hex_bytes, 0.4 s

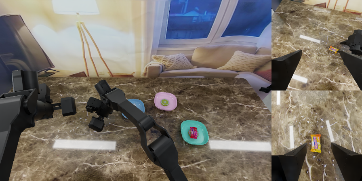R -193 652 424, -56 82 10, 19 1 98, 53. L -306 471 333, -15 81 56, 97 1 25, 86. Camera 722, 1 73 69, 100 -1 0

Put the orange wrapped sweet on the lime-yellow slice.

7457A39FB8008008005F5800800800800800800000
